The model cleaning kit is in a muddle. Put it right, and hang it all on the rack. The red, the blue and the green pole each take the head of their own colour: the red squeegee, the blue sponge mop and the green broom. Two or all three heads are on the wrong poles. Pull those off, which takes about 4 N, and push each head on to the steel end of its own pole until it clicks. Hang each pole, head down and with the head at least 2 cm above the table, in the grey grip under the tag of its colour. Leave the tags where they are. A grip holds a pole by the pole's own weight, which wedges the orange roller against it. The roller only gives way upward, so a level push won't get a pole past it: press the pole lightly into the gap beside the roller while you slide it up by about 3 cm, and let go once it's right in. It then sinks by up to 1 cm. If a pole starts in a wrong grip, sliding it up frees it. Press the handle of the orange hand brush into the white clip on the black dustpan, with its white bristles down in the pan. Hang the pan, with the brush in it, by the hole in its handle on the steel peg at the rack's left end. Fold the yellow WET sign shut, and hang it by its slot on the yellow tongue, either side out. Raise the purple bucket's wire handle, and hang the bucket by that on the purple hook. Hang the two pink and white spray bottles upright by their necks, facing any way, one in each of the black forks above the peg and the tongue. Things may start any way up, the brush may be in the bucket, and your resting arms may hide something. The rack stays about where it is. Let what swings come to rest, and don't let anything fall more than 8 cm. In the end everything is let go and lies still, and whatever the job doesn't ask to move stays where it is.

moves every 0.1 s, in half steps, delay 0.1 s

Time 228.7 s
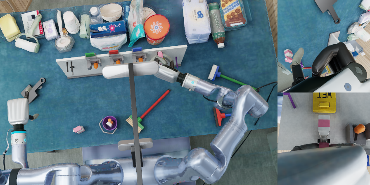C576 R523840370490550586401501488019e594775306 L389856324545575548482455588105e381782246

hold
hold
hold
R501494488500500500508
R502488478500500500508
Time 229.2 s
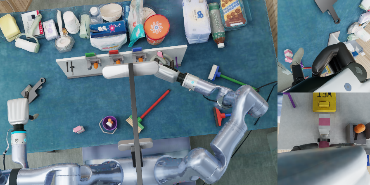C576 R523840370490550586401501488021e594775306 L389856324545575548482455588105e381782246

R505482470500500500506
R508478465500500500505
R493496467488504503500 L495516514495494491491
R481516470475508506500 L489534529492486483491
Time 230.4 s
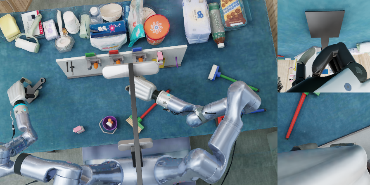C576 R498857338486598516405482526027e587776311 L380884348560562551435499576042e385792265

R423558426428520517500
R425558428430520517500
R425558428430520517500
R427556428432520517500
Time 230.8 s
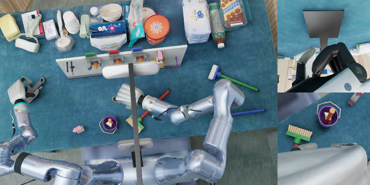C576 R482869323471590467413490549027e578786315 L380885349560562551435500576042e385792266

R445540446450514513500
R466530462467508509500
R483514486483504504500
R494504495
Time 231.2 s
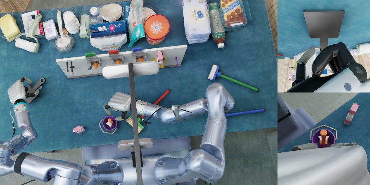C576 R473877313460573444419500558027e574797314 L380885349560562551435500576042e385792266

hold
hold
hold
R497508494 L507506507
R493514487 L513514511
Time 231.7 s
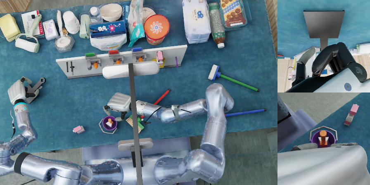C576 R472877313460571443419501558027e573798314 L380885349560562551435500576042e385793266

R490524481500500500496 L522520518
R486530480 L524522522
R490522483500502500493 L520516518500500500490
R495514489500500500493 L511508513500500500490
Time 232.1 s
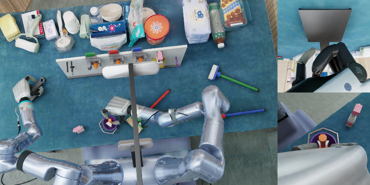C576 R470881309459571442419501558027e571802313 L383889352560562551435500576042e387796269

R498508496500500500479 L503502506502500500468
R500504498500500498482 L502500502502500500472
L500500500500500500487
L498500500500500500487
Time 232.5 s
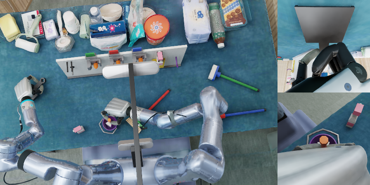C576 R469883308459571443419501559009e570804313 L385890353560561551435500576018e388798270

L498500500500500500487
R504490500 L500490500
R502480500 L500482500
R500456502 L515462495501500494490
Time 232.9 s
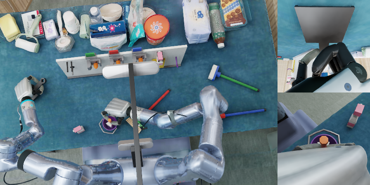C576 R469882308460571442419502559009e569801314 L385889353561561551435501576018e387797269

R500440502 L531448491503500486490
R500432504500502500496 L562444478505500472490
R501432506498504500496 L586448466506500462490
R515450514489520493496 L600452462504502456490
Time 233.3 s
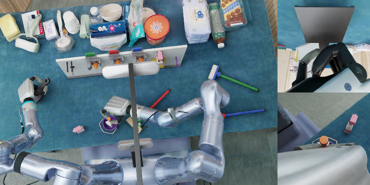C576 R469872308460571442419502559009e569793317 L392881350567553552435507576018e385790267

R528466523478534484496 L600452460504502456490
R539484528470546477496 L603452458506504456490
R543492534466554475496 L605454458507502454490
R545498533464554474496 L605460458504502456490
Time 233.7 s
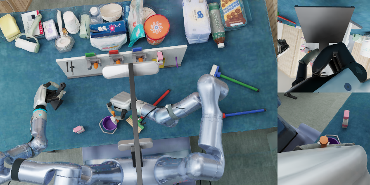C576 R476865312452566442440524576009e563775319 L417870341582523553443526578018e382787257

R543496532464552476496 L609464457504502456490
R532494523474538483496 L613468455504502456490
R520496516483524488496 L613472455504502458490
R507498507493510493496 L613472455504502458490
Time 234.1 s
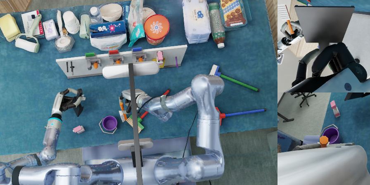C576 R484864318444561444471549582009e556761318 L439863332585494552454540580018e383793248

L613472455504500456490
L609474455504500458490
L607476456504500460490
L577482470503500470490
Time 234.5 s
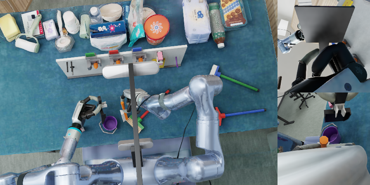C576 R485864318443561445474551582009e554758317 L462857323580467550468548582018e388806240

L550488479500500480490
L521496490499500492490
L506498497
L500500500
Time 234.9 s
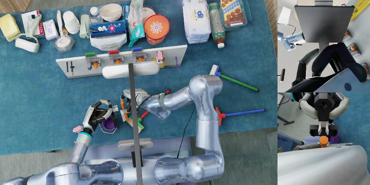C576 R485864318443561445474551582009e554758317 L471855319576458550475551582018e392813237

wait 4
R496500498500502502496
R490500495502504502496
R487502493502504502496
R485500492
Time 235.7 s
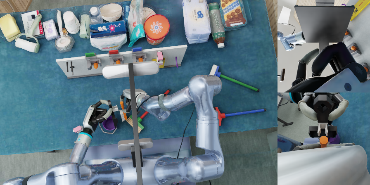C576 R484864318441561447476550583009e554759317 L471855319576458550475551582018e392813237

R490500495500502502496
R490500495
R488500495
R485500492
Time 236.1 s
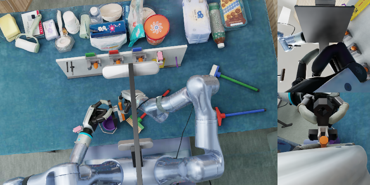C576 R481864317440560447476550584009e552760318 L471855319576458550475551582018e392813237

R484500494
R486500495
R486498497
R486500495
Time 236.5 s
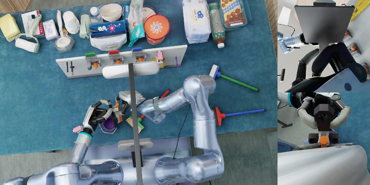C576 R479864316440560447476550584009e549760318 L471855319576458550475551582018e392813237

R484500494
R488500495
R486498495
R483498492
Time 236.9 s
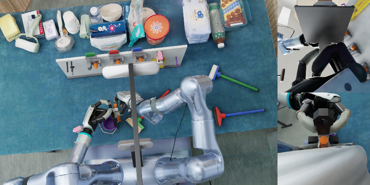C576 R477864316440561448477549584009e547761318 L471855319576458550474551582018e392813237

R487498493
R494500495
R496500498
R498500498
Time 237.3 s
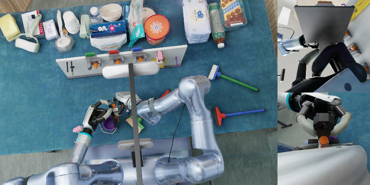C576 R475864316440561448477549584009e546761317 L471855319576458550474551582018e392813237

R502500498
hold
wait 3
R500500500500500500515
R500500500500500500515
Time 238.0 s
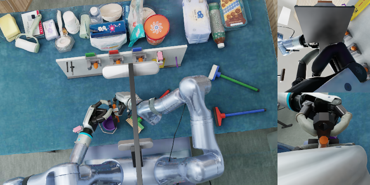C576 R476864316440560447476550584009e546761318 L471855319576458550475551582018e392813237

R500500500500500500509
hold
hold
hold
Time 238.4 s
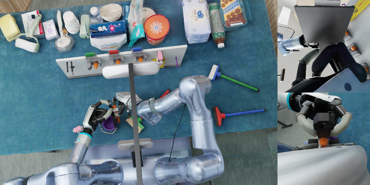C576 R476864315440560447476550584013e546761318 L471855319576458550475551582018e392813237

R507492507500500500507
R515484514500500500507
R524478520500500500506
R530476523500500500505
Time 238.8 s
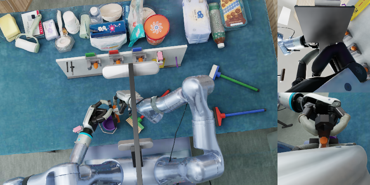C576 R477862317440560447476549584016e548759317 L471855319576458550475551582018e392813237

R524486537506498501505
R519500548512496499500 L496506500
R528510585526490501505 L496506500
R532512604534484503505
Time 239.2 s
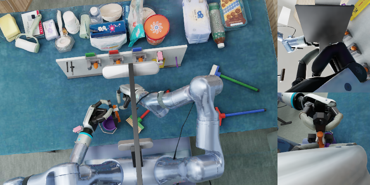C576 R481859325442563448472544585020e556757317 L471855319576458550475551582018e392813237

R530508581542478504506
R523504549550472505505
R509494507556466508506
R504488482561464510505
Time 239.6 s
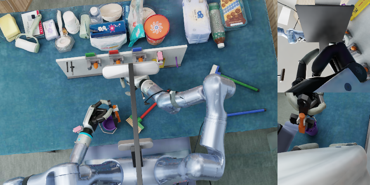C576 R487860339448576462455513588022e568768318 L471855319576458550475551582018e392813237

R501486470563462510506
R505486470563464508505
R505486470563466508506
R505486468561464510505
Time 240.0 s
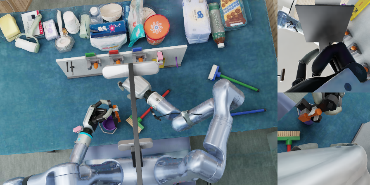C576 R487856334450585486433471568025e579786314 L471855319576458550475551582018e392813237

R505488468561464508505
R505488470564464506505
R503488468563462508506
R503488468565462509505
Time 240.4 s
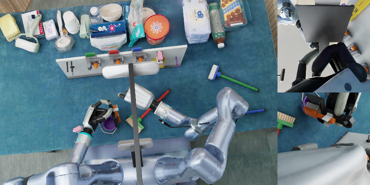C576 R488854329445583509423446534027e584795310 L471855320576458550475551582018e392813237

R503486468565462509506 L504498500502512500490
R503484468563462508505 L508494501504522498490
R503484468563462508506 L514488505506544501490
R501484468563462508505 L521484506508562503490
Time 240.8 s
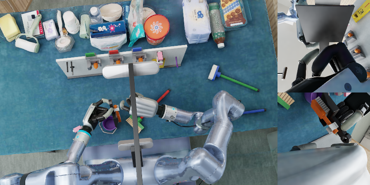C576 R489850323434568532425438478030e582802309 L473853320579454540487551585018e389808244

R501484470561462508505 L519484508511570507490
R499484470560462508505 L519488508513572507490
R498488476544472506505 L519490508515572508490
R498492484528482505505 L519488510516570506490
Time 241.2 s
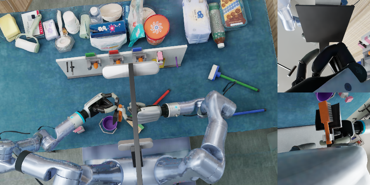C576 R490848318423550539438451439032e576805310 L478848321587451501525547585018e386793268

R499496492514492503500 L513492507512552505490
R498498496 L510496503508534503490
L506500499502516500490
hold
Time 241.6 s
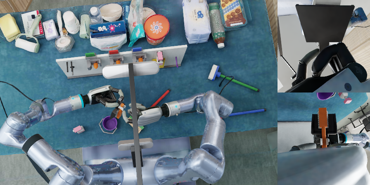C576 R489847316419544538443458429034e574806310 L481846322582454465555542572018e397786290

hold
hold
hold
hold
hold
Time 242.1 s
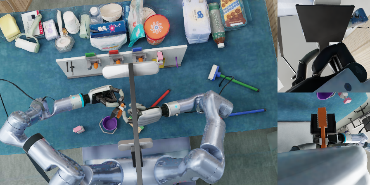C576 R489847316419544538444458429034e574806310 L481846322581454464556542572018e398787291

hold
R491504505500500498500
R485508511501500494500
R476514516499500494496
R472516517
R477514512500500498494
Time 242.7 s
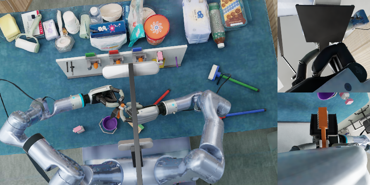C576 R486849318420546538443459429034e572806311 L481846322581454464556542572018e398787291

R485508507500500498494
R494504503500502500472
R498502502500502500474
R500500502500500500489
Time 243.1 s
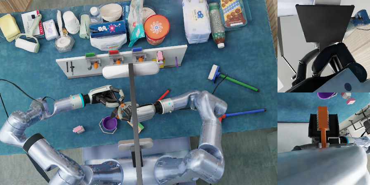C576 R483850319420547538443460428016e569808311 L481846322581454464556542572018e398787291

R500500502500500500489
R500500502500500500489
hold
hold
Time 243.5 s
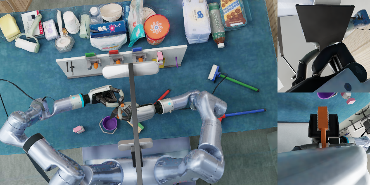C576 R483850319420547538443460428016e569808311 L481846322581454464556542572018e398787291

hold
hold
L500500500500500500516
L500500500500500500516
L500500500500500500510
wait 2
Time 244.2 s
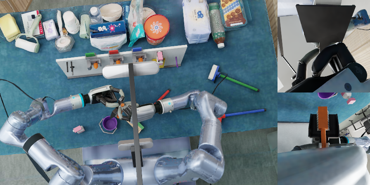C576 R483850319420547538443460428016e569808311 L481846322581454464556542572022e398787291

hold
L489506505500500500508
L477512510500500500508
L467522513502500502505
L462524514
L459510510507494511500
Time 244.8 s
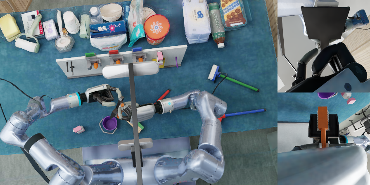C576 R483850319420547538443460428016e569808311 L477848324581454463556541572027e398788290

L457496504514490520500
R486504517493510493490 L427476503525482535500
R473508531483518486490 L403466502535476548500
R449512565472534475490 L387458505539470554500
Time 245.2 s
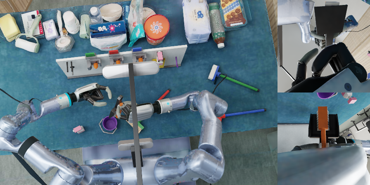C576 R481851321423551539438459433016e569805312 L465847325590477464542538582027e392777283

R431518590461546466490 L387456501541470556500
R415524586471548465490 L388462499541470556500
R406532571483544464490 L390470497539470554500
R392542539499534468490 L392496495539468552500
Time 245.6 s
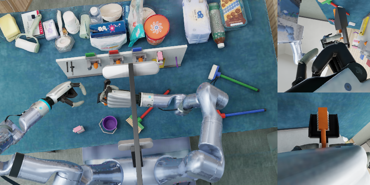C576 R466855338452574547413466465016e565797316 L442840326595526484511519598027e387755261

R381546520517528470490 L394520495539470552500
R377552502519524470490 L394536495539468550500
R379552502517524474490 L398540498542468546500
R410540499512516481490 L402544496542470544500
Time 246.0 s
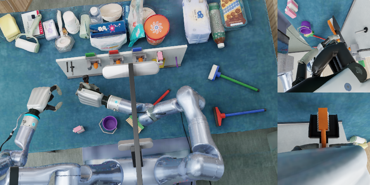C576 R442864344481572567402492482016e547804314 L418845326575565516490486599027e385758246

R438528496507510489490 L400546496540470544500
R472512503507506495490 L426538497529478533500
R492502499e476488496 L450528497520486522500
Re488486503 L474512497511494511500
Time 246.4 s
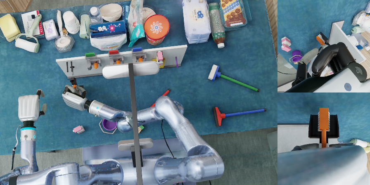C576 R431869344491570571401500488016e530807308 L401852326549575545483458589027e382779237

R501496506 L490506497
hold
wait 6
R499500506500502498490
R499500510500502496490
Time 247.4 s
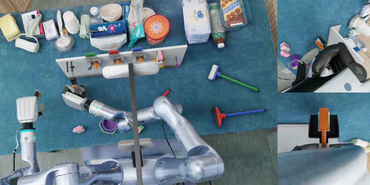C576 R431869344492569572401500489016e529806308 L399853325546575548482455587027e382784235

R496500518
R496500524
R495500526e486488499
R494502523e484488498
